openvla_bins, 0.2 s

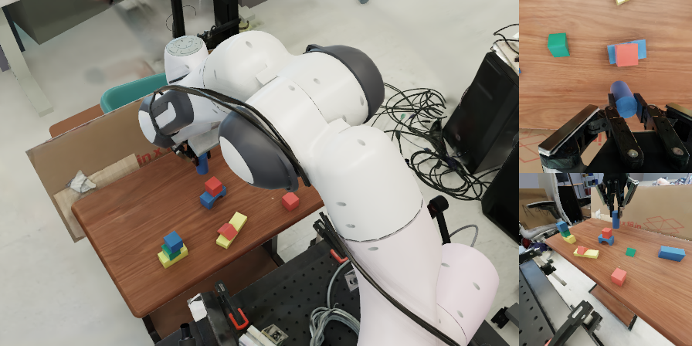R -136 -38 1324, 1 58 82, -78 52 -36, 30. Camera 1146, 0 -59 -81

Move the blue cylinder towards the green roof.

146 119 134 128 128 128 0
